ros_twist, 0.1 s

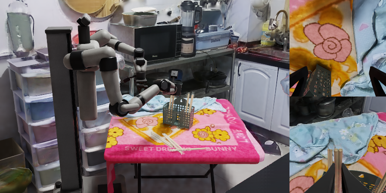R 499 115 213, 32 86 -41, 93 -37 -5, 9. L 303 180 189, -1 1 -100, -1 100 1, 89. Camera 37 -1744 871, 14 93 -34, 99 -15 0

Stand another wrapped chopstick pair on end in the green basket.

right_twist: {linear: {x: 0.004, y: -0.003, z: -0.036}, angular: {x: 0.00, y: 0.00, z: 0.00}}
right_gripper: {position: 0.000}
left_twist: {linear: {x: 0.000, y: 0.000, z: 0.000}, angular: {x: 0.00, y: 0.00, z: 0.00}}
left_gripper: {position: 0.089}
